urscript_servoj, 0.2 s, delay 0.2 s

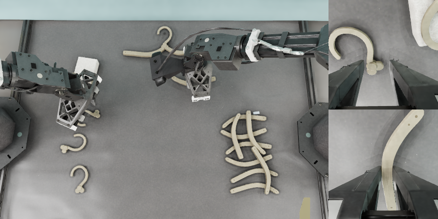R joints -19 24 14 -3 53 -30, 159 -90 30, 0 -2 -100, 99 16 0, 10. L joints 17 -2 48 0 41 -141, 75 206 31, 1 -5 -100, 92 -38 3, 26. Camera -154 -12 818, 28 1 -96, 2 -100 0
servoj([-0.3328, 0.4272, 0.2453, -0.0520, 0.9335, -0.5159]) # right
rq_move(214) # right
servoj([0.2902, -0.0400, 0.8382, -0.0001, 0.7142, -2.4655]) # left
rq_move(152) # left

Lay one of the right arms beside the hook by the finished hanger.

servoj([-0.3417, 0.4457, 0.2363, -0.0482, 0.9055, -0.5205]) # right
rq_move(255) # right
servoj([0.2887, 0.0017, 0.8557, -0.0003, 0.6974, -2.4663]) # left
rq_move(148) # left
